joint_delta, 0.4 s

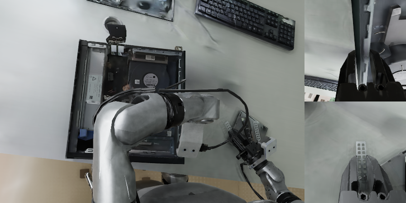R joints 28 -69 33 15 66 -46 30, 183 -289 39, 83 39 -40, 42 -91 -1, 13. L joints -109 21 -97 3 -6 -10 -62, 242 -68 124, 14 -17 -98, 10 98 -15, 19. Camera 152 200 700, 19 -31 -93, -6 -95 30

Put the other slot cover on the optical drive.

R572529479520554457445493 L511433479549508513488481
